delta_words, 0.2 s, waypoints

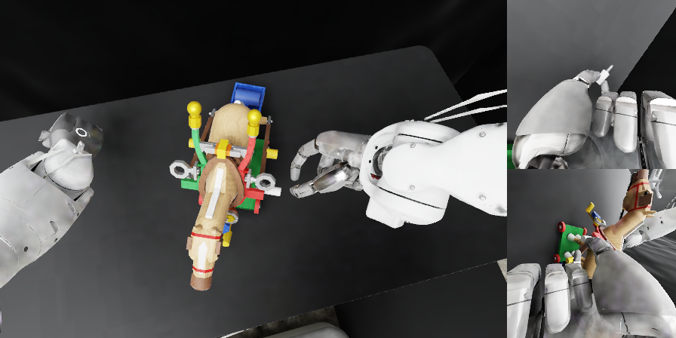R 71 535 164, -57 75 -33, -16 -50 -85, 23, tips -39 -84 193, -36 -113 193, -18 -80 94, 2 -81 88, 23 -81 82. L -379 676 290, -55 82 18, 12 -13 98, 12, tips -36 89 190, -37 110 192, -17 77 97, 3 78 91, 24 78 85. Camera 727, 0 94 34, 100 0 0

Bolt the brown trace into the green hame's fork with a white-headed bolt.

R right 0 tipaway 0 open 2t500500500i500501500l500500500 L right 17 up 5 near 5 tipnear 1 ccw 7 tipright 12 close 12l500500500
